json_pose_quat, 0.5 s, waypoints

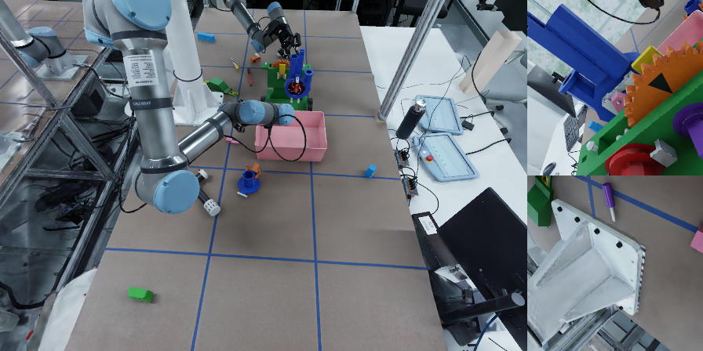R 226 -263 200, -76 45 -48, -3 -76 -65, 20. L 505 146 234, 37 -86 -34, -65 1 -76, 45. Camera 420 -1132 1012, -3 57 -82, 100 5 0
{"right": {"position": [0.226, -0.263, 0.200], "rotation": [0.324, -0.850, -0.131, 0.395], "gripper": 0.020}, "left": {"position": [0.505, 0.146, 0.234], "rotation": [0.065, 0.409, -0.709, 0.570], "gripper": 0.045}}

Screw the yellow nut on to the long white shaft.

{"right": {"position": [0.369, -0.186, 0.308], "rotation": [0.457, -0.756, 0.199, 0.424], "gripper": 0.000}, "left": {"rotation": [0.067, 0.408, -0.710, 0.570]}}
